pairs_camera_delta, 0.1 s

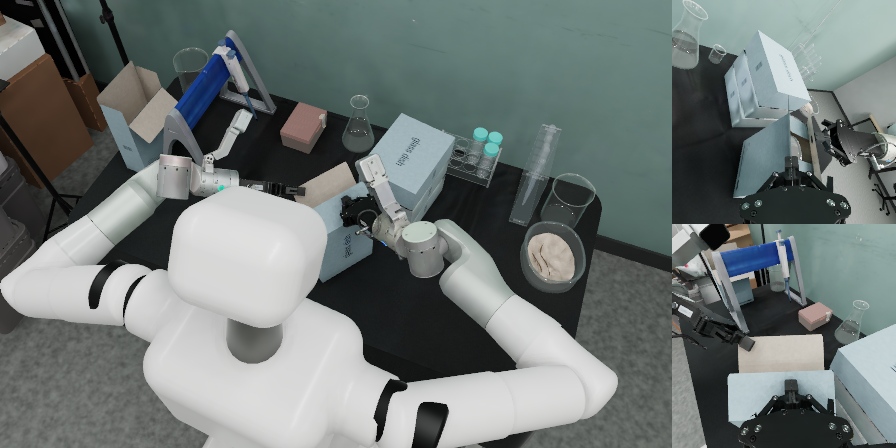R 22 -45 1267, -50 -36 79, 83 -46 32, 0. L -75 -68 1281, 91 7 40, 40 10 -91, 1. Camera 1255, 0 -55 -83

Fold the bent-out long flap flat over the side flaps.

R: position x=-10 y=-3 z=+20 rotation rx=-3.4 ry=+2.2 rz=-2.0 | L: position x=+0 y=+0 z=+0 rotation rx=+0.0 ry=+0.1 rz=+0.1 grip=-1
